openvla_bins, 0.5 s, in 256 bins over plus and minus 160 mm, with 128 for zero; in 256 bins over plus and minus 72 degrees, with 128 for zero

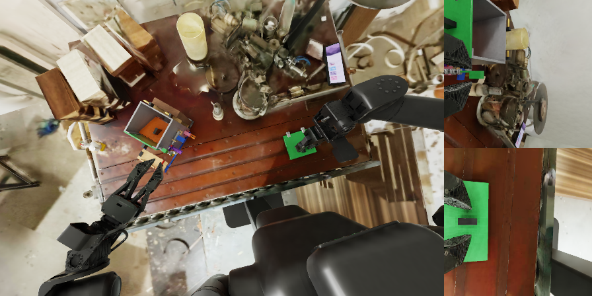R 374 3 661, 13 39 91, -95 30 0, 37. L -199 47 440, 46 -82 35, 88 48 -2, 19. Camera 700, -1 0 -100

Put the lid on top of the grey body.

128 129 131 128 128 128 96 128 128 128 128 128 128 52
